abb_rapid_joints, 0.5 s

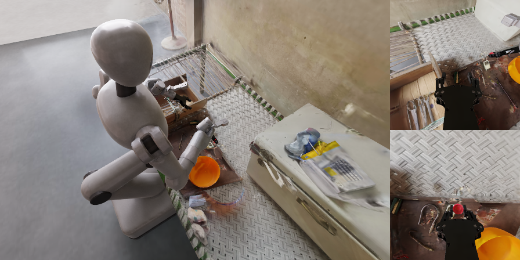R joints 14 7 -34 -87 70 54 -65, 442 -87 92, 40 -1 -92, 0 -100 1, 30. L joints 18 44 7 -121 -36 40 -4, 410 201 220, 69 -37 -62, -47 -88 0, 68. Camera -70 -630 1181, 32 51 -80, 85 -53 1
T_ROB_R: MoveAbsJ [14.3,7.5,-34.3,-86.9,70.2,54.2,-65.0], vmax, fine, tool0;
T_ROB_R: g_MoveTo 29.9;
T_ROB_L: MoveAbsJ [18.0,44.4,7.2,-121.1,-36.1,39.9,-4.1], vmax, fine, tool0;
T_ROB_L: g_MoveTo 68.0;

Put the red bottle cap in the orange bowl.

T_ROB_R: MoveAbsJ [5.9,14.7,-32.2,-101.1,77.4,55.5,-71.4], vmax, fine, tool0;
T_ROB_R: g_MoveTo 18.3;
T_ROB_L: g_MoveTo 69.3;
